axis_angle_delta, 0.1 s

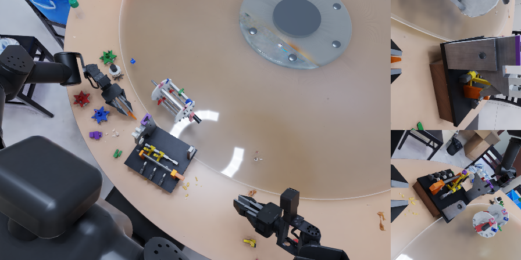R 244 -333 239, 4 85 -53, 81 -34 -48, 17. L 343 227 62, -23 -83 -51, -96 27 0, 17. Camera 162 -221 1010, 26 16 -95, 52 -85 0

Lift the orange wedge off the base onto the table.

right position: 0.0 0.0 0.0; gripper: 1.8
left position: 0.0 -0.3 -0.9; rotation: -0.68 0.65 0.32 0.8; gripper: 0.0
